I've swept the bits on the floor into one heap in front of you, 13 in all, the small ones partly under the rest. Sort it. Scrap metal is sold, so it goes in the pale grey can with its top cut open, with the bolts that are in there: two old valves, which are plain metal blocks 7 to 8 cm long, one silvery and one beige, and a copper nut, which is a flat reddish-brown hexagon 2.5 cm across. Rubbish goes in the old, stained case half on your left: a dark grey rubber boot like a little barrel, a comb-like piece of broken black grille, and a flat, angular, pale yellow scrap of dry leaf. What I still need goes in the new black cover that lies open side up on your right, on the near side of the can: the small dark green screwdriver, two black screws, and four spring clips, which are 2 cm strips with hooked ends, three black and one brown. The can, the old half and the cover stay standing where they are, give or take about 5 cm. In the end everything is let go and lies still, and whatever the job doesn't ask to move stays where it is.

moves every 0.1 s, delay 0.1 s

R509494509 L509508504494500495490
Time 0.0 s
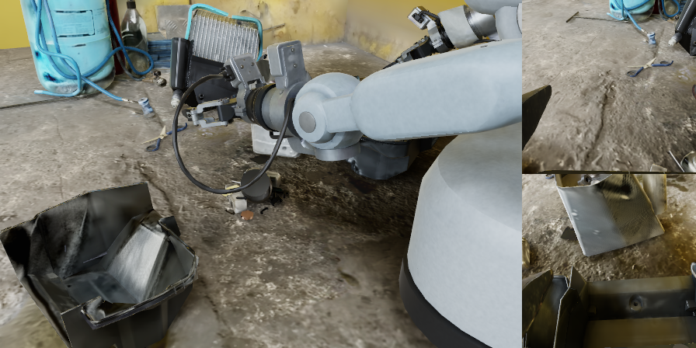C529 R564578500429559539549501587102e692497429 L476575437439522576577496563102e577520323

R519489518 L517516508487500490490
R525486525 L521512512486501488493e488500494
R526486526 L518507512487501488500e481502494
R526487526 L515505512486501489500
R526489526 L514504513486501488500
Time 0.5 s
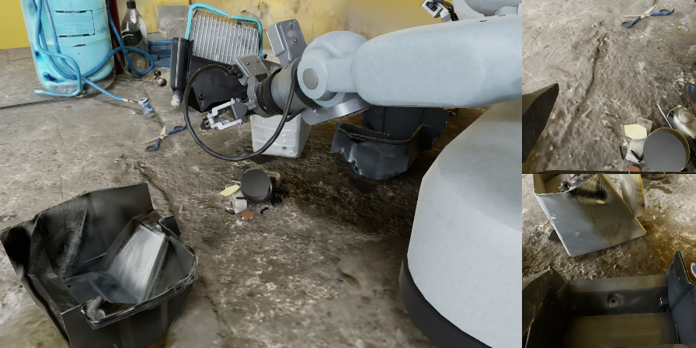C529 R575573510429559538549502587102e696491432 L484584439447554565576497565093e571521322

R526490526 L512504512487501488500e478514515
R527492526 L510504512487500489500e446511503
R529494527 L512506511486501489500
R529495527 L514506513486503489500
R529495527 L516511509483503489500e372481516
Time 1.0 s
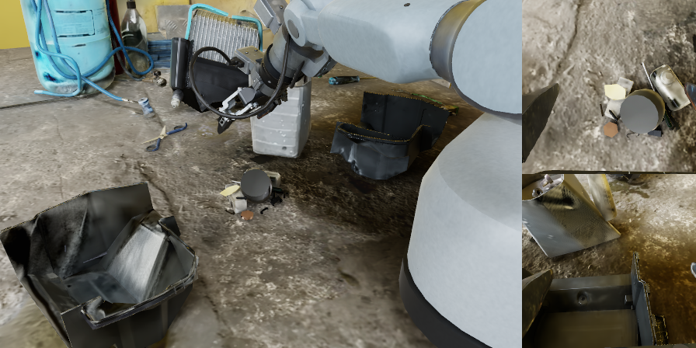C529 R587568522429559538549502587102e700484435 L491587443462578550574494567093e546523326

R529495527 L517515508481503488500e390482535
R529495527 L513514507483503491500e424487538
R529495527 L507510508488502494500e455493534
R519498517 L504506506495501497500
R516498515 L500502503
